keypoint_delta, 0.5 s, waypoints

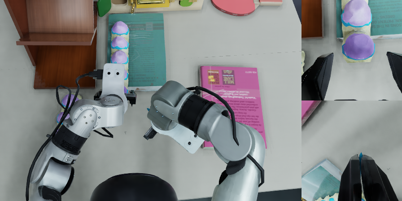R 77 762 292, 14 97 21, -61 25 -75, 3. L -48 776 384, 3 77 64, 100 0 -4, 65. Camera 854, 4 91 42, 100 -5 0

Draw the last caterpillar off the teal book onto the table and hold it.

R500500500497501497503499503 L500533517503501499494501500
